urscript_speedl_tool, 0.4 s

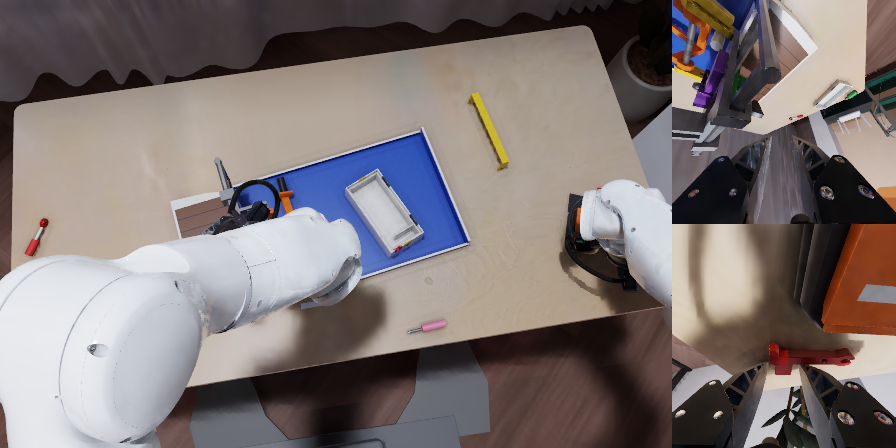R 542 981 254, 50 86 -9, 18 0 98, 37. L -201 790 234, -70 67 25, -46 -15 -88, 22. Camera 999, 0 95 32, 100 0 0

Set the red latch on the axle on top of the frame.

speedl(in_tool([0.000, 0.000, 0.008, -0.02, 0.00, 0.01]), a=5) # right
rq_move(255) # right
speedl(in_tool([0.000, 0.000, 0.000, 0.00, 0.00, 0.00]), a=5) # left
rq_move(191) # left
